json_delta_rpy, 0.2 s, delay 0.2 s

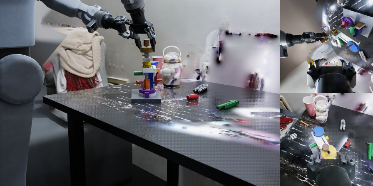R 512 -78 209, 47 17 -86, 38 -93 2, 54. L 569 63 276, 20 -95 -24, 52 32 -79, 66. Camera -278 -1018 304, 61 76 -22, 78 -62 0

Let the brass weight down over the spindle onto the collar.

{"right": {"position": {"x": 2.0, "y": 3.9, "z": 0.4}, "grip": 0.48}, "left": {"grip": 0.65}}
